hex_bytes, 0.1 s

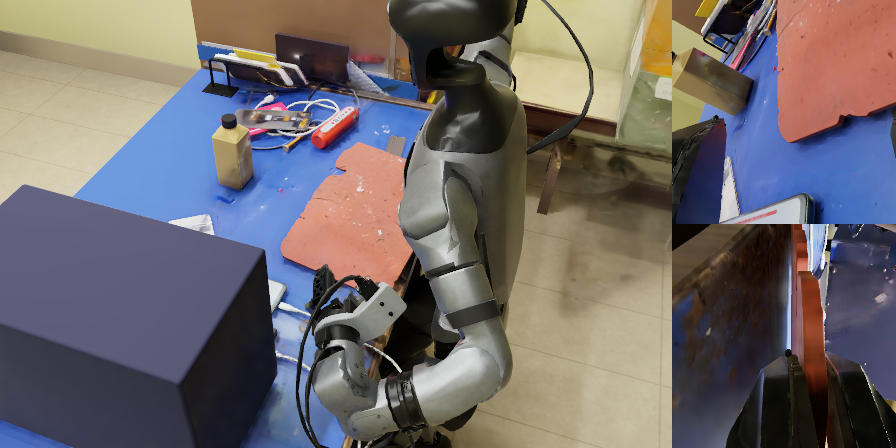R 161 717 878, -45 29 -85, -10 -96 -27, 6. L 2 697 629, -1 14 99, 58 81 -11, 56. Camera 783, 0 68 73, 100 0 0

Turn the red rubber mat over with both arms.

7858A67BC85D898882FFF8008008008008008004F6
